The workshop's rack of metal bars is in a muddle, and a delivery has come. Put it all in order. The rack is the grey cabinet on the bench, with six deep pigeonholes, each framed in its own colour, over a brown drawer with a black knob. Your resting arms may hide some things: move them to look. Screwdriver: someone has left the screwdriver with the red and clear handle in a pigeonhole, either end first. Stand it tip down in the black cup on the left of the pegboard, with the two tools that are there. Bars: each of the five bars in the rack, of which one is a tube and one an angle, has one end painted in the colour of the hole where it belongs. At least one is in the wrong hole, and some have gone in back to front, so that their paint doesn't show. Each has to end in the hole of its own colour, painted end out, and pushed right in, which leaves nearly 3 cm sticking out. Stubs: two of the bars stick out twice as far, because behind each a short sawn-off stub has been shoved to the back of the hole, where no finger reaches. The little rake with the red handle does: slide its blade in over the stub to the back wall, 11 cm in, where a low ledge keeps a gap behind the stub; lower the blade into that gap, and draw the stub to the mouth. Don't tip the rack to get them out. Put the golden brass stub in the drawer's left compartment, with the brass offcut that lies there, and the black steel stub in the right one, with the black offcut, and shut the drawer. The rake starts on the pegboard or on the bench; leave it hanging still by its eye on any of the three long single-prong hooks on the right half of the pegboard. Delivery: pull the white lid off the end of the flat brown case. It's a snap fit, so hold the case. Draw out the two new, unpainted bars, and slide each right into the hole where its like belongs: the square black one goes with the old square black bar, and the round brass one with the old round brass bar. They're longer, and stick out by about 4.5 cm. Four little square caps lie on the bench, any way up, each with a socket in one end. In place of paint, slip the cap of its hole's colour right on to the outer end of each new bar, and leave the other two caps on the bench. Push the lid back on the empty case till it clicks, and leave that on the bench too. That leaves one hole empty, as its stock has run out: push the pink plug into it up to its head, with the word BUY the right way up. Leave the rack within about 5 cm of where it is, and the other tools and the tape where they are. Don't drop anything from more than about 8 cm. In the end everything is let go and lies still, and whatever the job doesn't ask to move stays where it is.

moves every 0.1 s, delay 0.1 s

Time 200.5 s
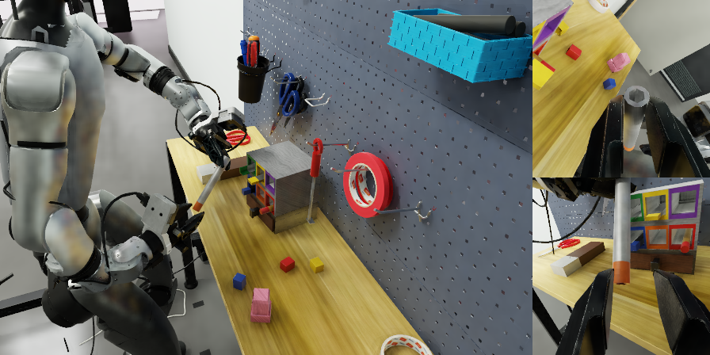C533 R466624411558496581581516443029e425591357 L480608423545530416450431448015e426572480

R490507500499498503500
R491507500498498503500
R491506500498498503500
R491506500499498503500
R491507500499498503500
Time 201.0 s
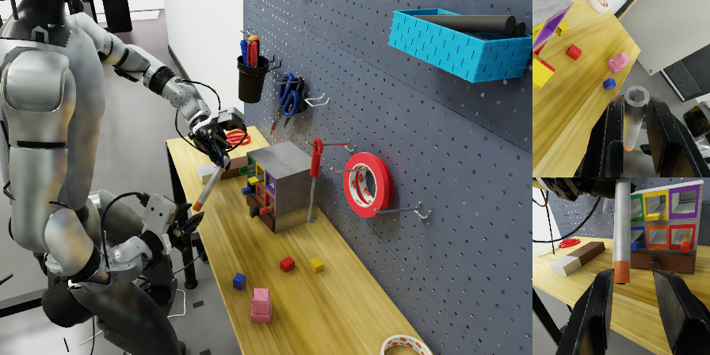C533 R466624412557496582581516444029e425591357 L480608423545530416450431448015e426572480

R491507500498498503500
R492505499
R492505500
R491506501499498502500
R491507501499498502500
